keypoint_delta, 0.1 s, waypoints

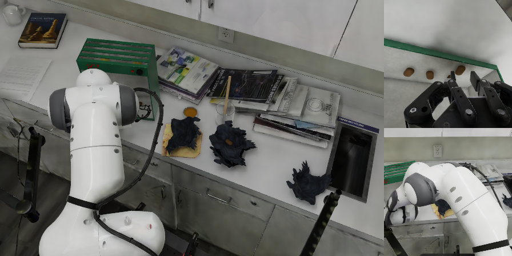R -343 1183 986, -12 81 57, -98 -1 -19, 35. Camera 1227, 0 80 60, 100 0 0

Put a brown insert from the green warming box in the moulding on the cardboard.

R499513508506498502497499500
